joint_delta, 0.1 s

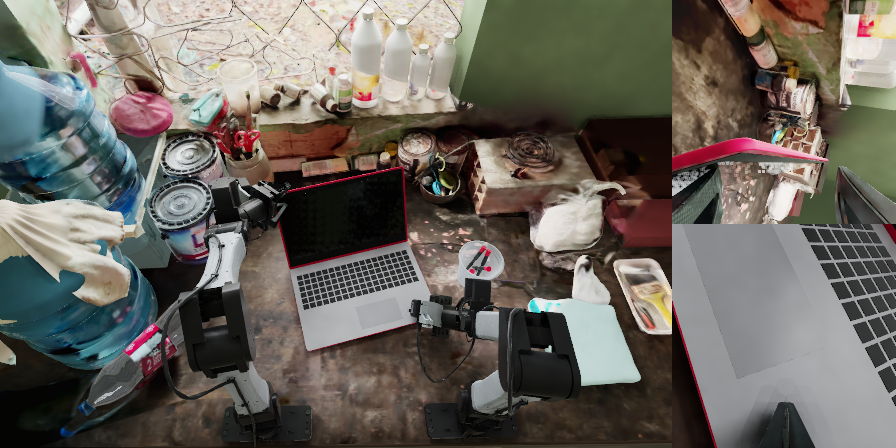R joints -8 89 20 5 -49 -87, 258 -136 26, 39 71 -58, 90 -16 41, 0. L joints 10 100 72 -3 44 -67, 491 197 235, 73 -57 -38, 30 -23 93, 60. Camera -115 49 984, 57 2 -82, -1 -100 -3

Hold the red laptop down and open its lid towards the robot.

R501520489493566493500 L500500498496505503499
